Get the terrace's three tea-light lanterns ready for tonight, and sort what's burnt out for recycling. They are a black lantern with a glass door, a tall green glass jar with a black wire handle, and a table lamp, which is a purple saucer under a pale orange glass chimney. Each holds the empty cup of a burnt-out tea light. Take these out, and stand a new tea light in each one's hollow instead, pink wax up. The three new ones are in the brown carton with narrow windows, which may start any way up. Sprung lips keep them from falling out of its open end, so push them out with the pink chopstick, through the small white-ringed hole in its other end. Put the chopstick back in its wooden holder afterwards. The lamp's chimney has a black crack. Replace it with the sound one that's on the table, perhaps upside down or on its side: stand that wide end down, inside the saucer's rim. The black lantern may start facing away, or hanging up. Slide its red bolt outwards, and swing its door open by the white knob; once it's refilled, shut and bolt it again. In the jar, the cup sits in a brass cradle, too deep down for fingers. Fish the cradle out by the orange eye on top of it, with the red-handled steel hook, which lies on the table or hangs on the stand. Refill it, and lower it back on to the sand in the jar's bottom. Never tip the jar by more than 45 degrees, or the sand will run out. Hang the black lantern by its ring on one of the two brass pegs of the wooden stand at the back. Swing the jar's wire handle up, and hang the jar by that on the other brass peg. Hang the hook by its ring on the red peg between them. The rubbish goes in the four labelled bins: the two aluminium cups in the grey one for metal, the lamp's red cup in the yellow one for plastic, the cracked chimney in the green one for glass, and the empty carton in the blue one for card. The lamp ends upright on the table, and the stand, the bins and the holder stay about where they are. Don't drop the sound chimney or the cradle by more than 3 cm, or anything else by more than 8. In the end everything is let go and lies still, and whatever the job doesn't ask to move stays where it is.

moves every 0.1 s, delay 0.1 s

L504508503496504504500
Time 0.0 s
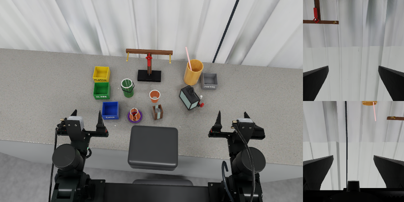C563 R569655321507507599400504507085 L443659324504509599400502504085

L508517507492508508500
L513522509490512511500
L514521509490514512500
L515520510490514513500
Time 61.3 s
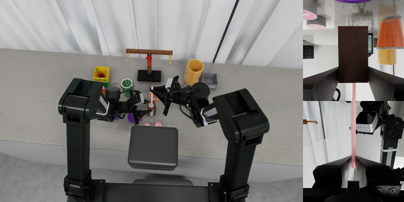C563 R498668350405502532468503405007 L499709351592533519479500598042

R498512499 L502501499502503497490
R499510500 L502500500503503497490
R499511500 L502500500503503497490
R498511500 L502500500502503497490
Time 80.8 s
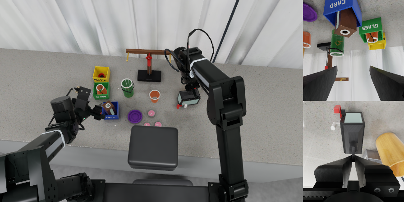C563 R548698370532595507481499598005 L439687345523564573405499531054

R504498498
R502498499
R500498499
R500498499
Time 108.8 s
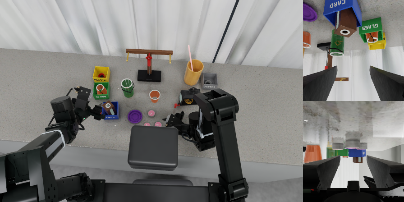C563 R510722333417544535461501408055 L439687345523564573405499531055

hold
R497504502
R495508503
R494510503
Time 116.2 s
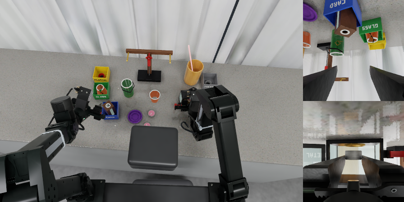C563 R549722371501543590400500502034 L439687345523564573405499531055

R498503499
R498502499
hold
hold
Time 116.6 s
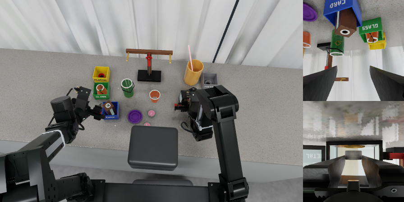C563 R548723371501544590400500501034 L439687345523564573405499531055

hold
hold
R498500500
R498500500
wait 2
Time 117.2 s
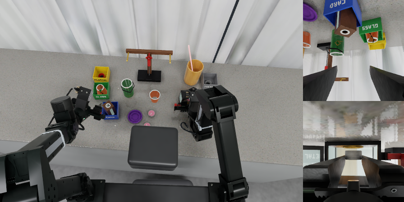C563 R548723371500544590400500500034 L439687345523564573405499531055

hold
R500504500
R500508500
R500506500
hold
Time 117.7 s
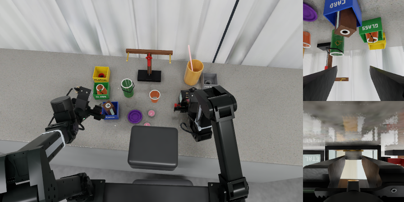C563 R548725371500544590400500500034 L439687345523564573405499531055

R500500500501500500517
R500500500501500500517
R500499500500500500511
hold
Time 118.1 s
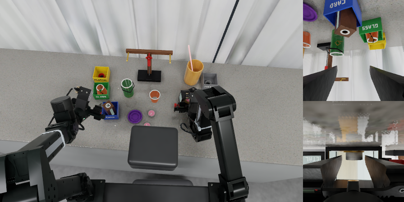C563 R548726371501544590400501500048 L439687345523564573405499531055

hold
hold
hold
R500497487
R501495473
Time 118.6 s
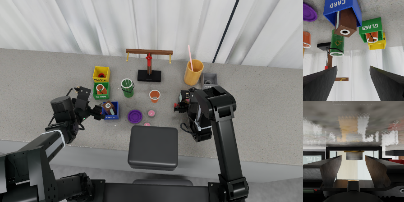C563 R548726370501544590400501500049 L439687345523564573405499531055

R504488468500501501500
R507480471
R513464474499505501460
R517452475496508501460
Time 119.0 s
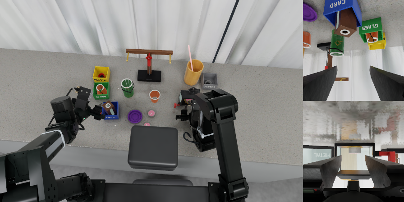C563 R549720358500546589400500499043 L439687345523564573405499531055

R522453476492510502464
R528464472488511502483
R534485480484513502500
R536502491481515502500
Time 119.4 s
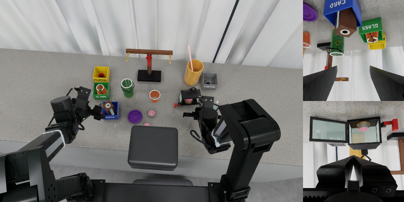C563 R557701350507552585401498510000 L439687345523564573405499531055

R531512507482513502500
R524513520485510502500
R519512523488508502500
R514510515492506502500
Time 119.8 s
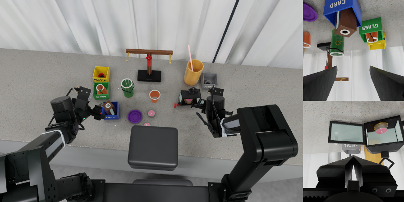C563 R567703355517568572403499524000 L439687345523564573405499531055

R511509512494505501500
R509508513495505501500
R508507514496504501500
R508506511497504501500
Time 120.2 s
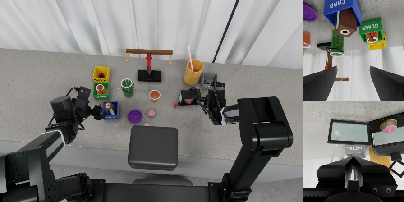C563 R570706361520573566404499529000 L439687345523564573405499531055

R507505508497503500500
R506504507498503500500
R506504507498503500500
R506504507498503500500
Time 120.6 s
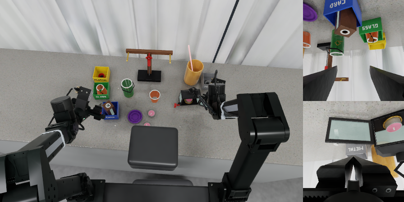C563 R571707364521575563405500531000 L439687345523564573405499531055

R506504507498503500500
R506504505498503500500
R505503502
R504501501
